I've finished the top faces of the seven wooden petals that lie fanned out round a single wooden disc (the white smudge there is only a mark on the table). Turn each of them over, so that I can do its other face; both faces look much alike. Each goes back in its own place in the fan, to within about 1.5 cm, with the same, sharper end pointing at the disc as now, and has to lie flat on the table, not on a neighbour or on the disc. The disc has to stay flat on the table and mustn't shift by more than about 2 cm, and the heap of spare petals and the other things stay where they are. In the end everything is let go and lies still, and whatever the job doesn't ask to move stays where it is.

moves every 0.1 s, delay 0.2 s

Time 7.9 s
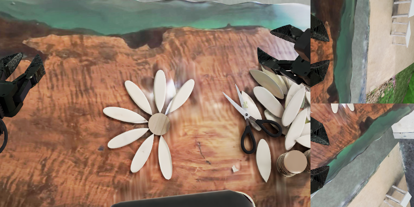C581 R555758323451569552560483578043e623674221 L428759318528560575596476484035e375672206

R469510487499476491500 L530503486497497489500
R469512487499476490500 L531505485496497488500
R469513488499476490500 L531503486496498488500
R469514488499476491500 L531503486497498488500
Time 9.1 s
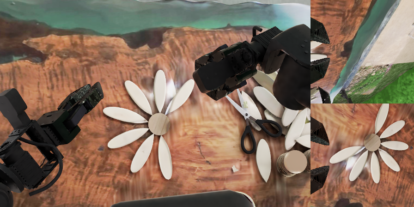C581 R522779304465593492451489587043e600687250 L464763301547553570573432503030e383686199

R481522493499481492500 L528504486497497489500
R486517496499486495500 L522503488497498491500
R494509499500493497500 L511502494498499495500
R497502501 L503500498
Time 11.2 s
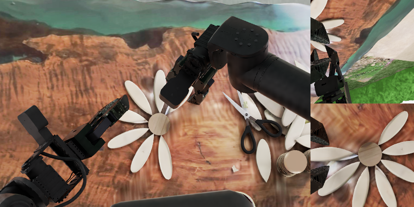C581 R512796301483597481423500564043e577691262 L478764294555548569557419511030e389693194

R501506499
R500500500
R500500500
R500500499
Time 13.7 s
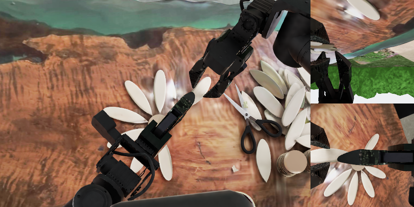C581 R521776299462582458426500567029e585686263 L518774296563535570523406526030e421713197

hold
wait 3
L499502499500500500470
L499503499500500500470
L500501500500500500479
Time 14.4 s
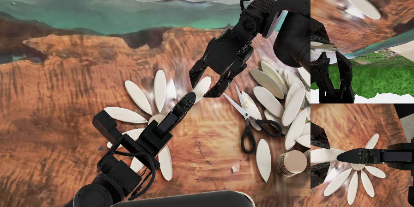C581 R521776299461582458426500567029e585686263 L518774296563535569523406526026e421713197

hold
R499500500500500500532 L500501500513507514500
R499501500500500500532 L499501500525514528500
R499501500500500500525 L499501500531518536497
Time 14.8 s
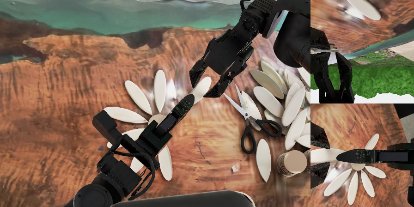C581 R521776299461582458426500567032e585686263 L518774296563534569527406521004e420713198

R500501499500500500510 L499500500534519540497
L499500500535520541497
R501502500 L499500500535520541497
R501502500 L499500502536520541497
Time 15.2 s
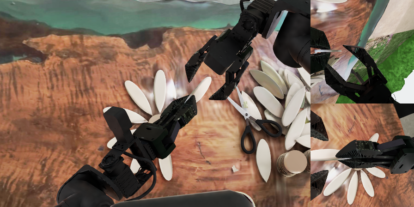C581 R521776299461582458426500567059e585686263 L518775295563534569570436468004e416712205

L500500501536520541497
R500502500 L499500501535520541497
R500502500 L500498501535521541497
R500502499 L501496502536521541497
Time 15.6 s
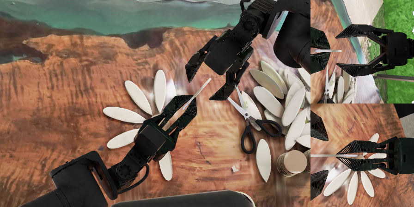C581 R521777299461582458426500567059e585687263 L518776295563534570571512430004e412709215

R500502499 L501496501536520541497
R500502499 L502497499534520540497
R501502500 L503499497533520539497
R501502499 L503498498526515529497
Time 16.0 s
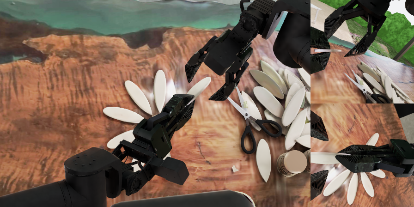C581 R521777299461582458426499567059e585687263 L517775296563534570521579443004e409706225

R501503499 L503500497517511521497
R500502499 L500502499508506511497
L501501499502502503497
hold
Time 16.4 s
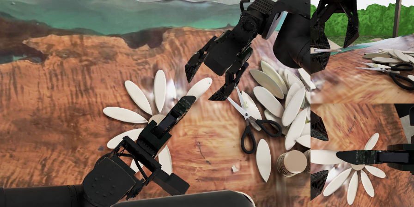C581 R521777299461582458426499567059e585687263 L518775296563534569479594473004e411704232

hold
hold
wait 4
R500501501500500500463
R499501502500500500463
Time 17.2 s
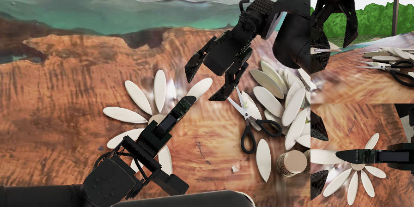C581 R521777299461582458426500567059e584687263 L518775296563534569477594475004e411704233

R499500502500500499471
R500499502500500499488
R500499501500500500494 L499499501500500499526
R501499501500500500494 L499499501500500499526
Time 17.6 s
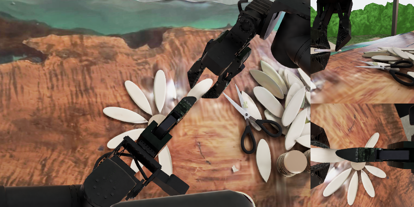C581 R520778299462582458426500567029e584687263 L518775295564535569477594474004e411704233

R501499501500500500494 L489495489500500500521
R500499501500500500504 L479490477500500500508
R497502502503499498500 L472490474496501502500
R493505503506499495500 L470490478493502504500
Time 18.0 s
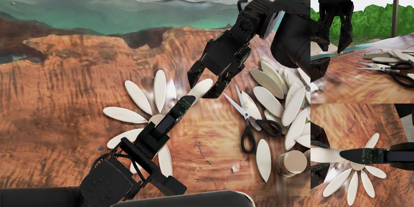C581 R520778299462582457426501567029e584687263 L516773293564533569477594475027e408702232

R487514504511498492500 L460487489488504510500
R485522504513497490500 L452487494482506514500
R485529500512497491500 L450482503481507515500
R485533498511497492500 L451482507481507515500
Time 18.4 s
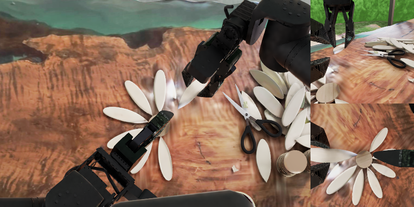C581 R518783301471590467425501566029e583687263 L501771284562551559465586462028e393691230

R491529497507498493500 L462483511486506511500
R493521497504498496500 L472486512491504508500
R498512500502499498514 L486492507495502505500
R501505499501500499512 L496495505
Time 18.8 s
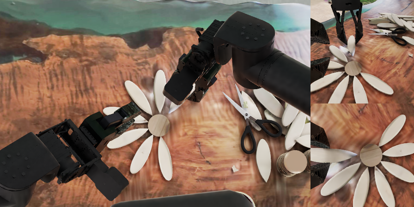C581 R513794301483596479423500564029e578691262 L484767285554576537446565446028e381674232

R501501501500501500509 L501498500
hold
hold
hold
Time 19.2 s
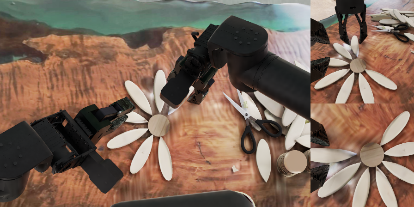C581 R513797301484597480423501564039e577691262 L482765286552578535443562445028e380671232

hold
R500494501 L500500500500500499514
R500487501 L500500500500500500514
R498479498508501508490 L500506509493502506511
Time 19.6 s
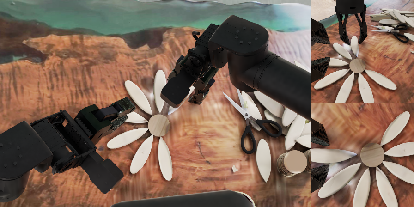C581 R513796301484597480423501564039e578691261 L482765286552578534443562446030e380671233

R497474496516503515490 L503511516485505512500
R503476486518505518492 L507512527485506512500
R502478482518505519500 L507517528485506512500
R502481479518505518500 L504525524485506512500
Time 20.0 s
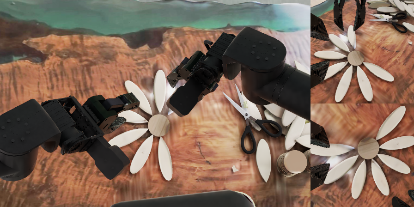C581 R510787302469595496427479565032e591690255 L482769288544588519434546440042e386673241

R502483479518505518500 L504528523486506512500
R501486477518504518500 L502533520486505512500
R501489477517504518500 L503535517486504511500
R500493478514504515500 L501532513489503509500
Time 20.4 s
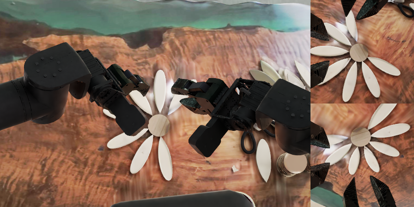C581 R508778297445579527443441557030e608687238 L485780295528596494423519439042e402676257

R502498480510503511500 L500528509493502507500
R500500487504501506500 L498517503496501504500
R502503493 L499507500
L498502500
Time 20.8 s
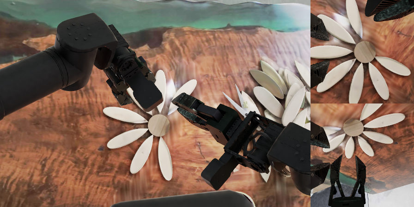C581 R507773292433560544459421545030e614686228 L486791299516597480419501442042e421680265

hold
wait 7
L499502501
L497504502500499500500
L497504502
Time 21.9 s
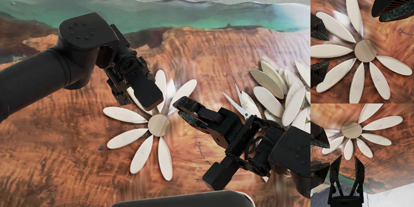C581 R507774290433560544459421545030e614686227 L485792299515597479419500442042e422681265

L499505501
L501507501
L502507500
L501507500
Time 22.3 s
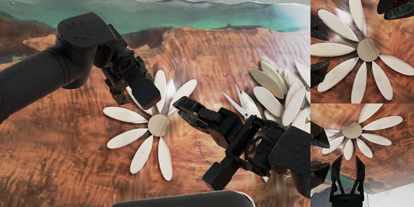C581 R507774291433560544459421545030e614686227 L484794300515597479419500441042e423682265

L500507500
L500508500
L501508501
L500500500
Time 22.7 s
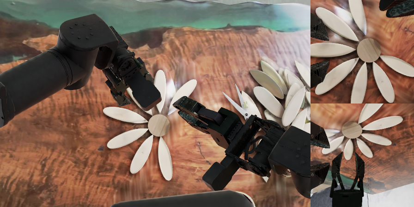C581 R507774291433560544459421545030e614686227 L484797300515597479419500441042e425683265

L500500500
hold
L500499501
hold
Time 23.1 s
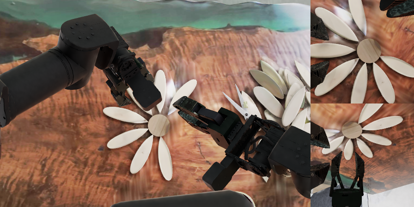C581 R507774291433560544459421545030e614686227 L484797300515597479419500441044e426683265

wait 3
R498497494509502508500 L499498502500500500479
R496493488517504516500 L498498503500500500479
R497501475516504517500 L497499503500500500484
R496502475516504517500 L497500503500500500493
